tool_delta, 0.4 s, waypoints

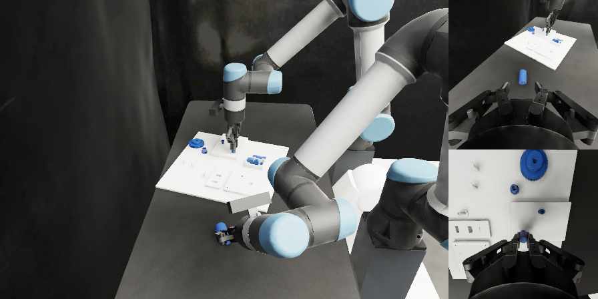R 37 715 1135, 1 100 0, 32 0 95, 14. L 31 655 637, -27 67 69, 93 0 36, 59. Camera 771, 0 55 84, 100 0 0

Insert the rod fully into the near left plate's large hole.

R429399485500500500486 L500500500500500500501
